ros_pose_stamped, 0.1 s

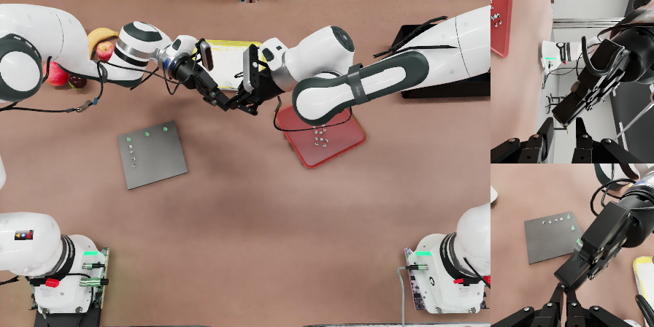R 398 61 205, -2 70 -71, 100 2 0, 8. L 402 84 204, -69 -72 1, 1 1 100, 29. Camera -93 15 1045, 35 1 -94, 0 -100 -1
right_pose: {position: {x: 0.3977, y: 0.0610, z: 0.2048}, orientation: {x: -0.647, y: -0.660, z: -0.266, w: 0.273}}
right_gripper: {position: 0.0081}
left_pose: {position: {x: 0.4015, y: 0.0841, z: 0.2036}, orientation: {x: 0.653, y: -0.263, z: -0.266, w: 0.658}}
left_gripper: {position: 0.0292}

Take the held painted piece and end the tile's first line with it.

right_pose: {position: {x: 0.3977, y: 0.0606, z: 0.2045}, orientation: {x: -0.647, y: -0.660, z: -0.265, w: 0.273}}
right_gripper: {position: 0.0002}
left_pose: {position: {x: 0.3995, y: 0.0851, z: 0.2039}, orientation: {x: 0.656, y: -0.265, z: -0.266, w: 0.655}}
left_gripper: {position: 0.0294}
